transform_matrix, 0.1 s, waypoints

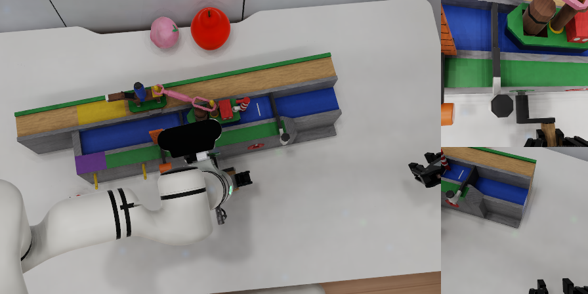R 291 -315 171, 32 14 -94, 41 -91 0, 28. L 319 6 63, 21 -23 -95, 8 -96 25, 17. Camera 165 48 932, 25 -3 -97, -12 -99 0
right matrix: 0.852 0.414 0.320 0.291 0.389 -0.910 0.144 -0.315 0.351 0.002 -0.936 0.171; gripper: 0.028
left matrix: 0.974 0.083 0.210 0.319 0.131 -0.965 -0.229 0.006 0.183 0.251 -0.951 0.063; gripper: 0.017

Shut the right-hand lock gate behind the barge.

right matrix: 0.852 0.415 0.320 0.292 0.388 -0.910 0.145 -0.316 0.351 0.000 -0.936 0.171
left matrix: 0.975 0.082 0.206 0.320 0.131 -0.963 -0.235 0.016 0.179 0.257 -0.950 0.073; gripper: 0.000
